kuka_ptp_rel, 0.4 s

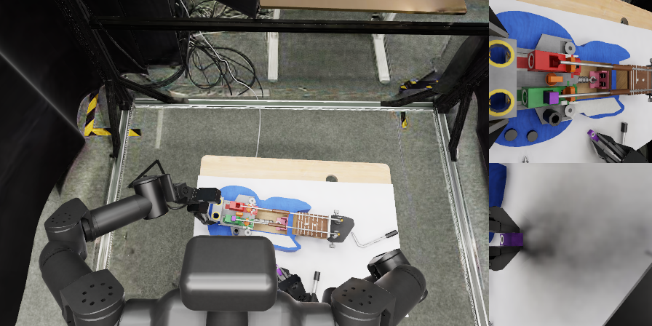R joints -36 -46 135 -98 119 27 50, 139 -169 21, 53 31 -79, -50 87 0, 16. L joints -46 44 -88 -92 20 15 -37, 349 68 124, -7 -61 -79, -99 12 0, 88. Camera 59 -16 1364, 36 -1 -93, 3 -100 2

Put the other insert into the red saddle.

R: PTP_REL {A1 -7.58, A2 -6.64, A3 -0.96, A4 -16.17, A5 -9.83, A6 -3.93, A7 -1.31}
R: GRIP(0.0)
L: GRIP(46.9)
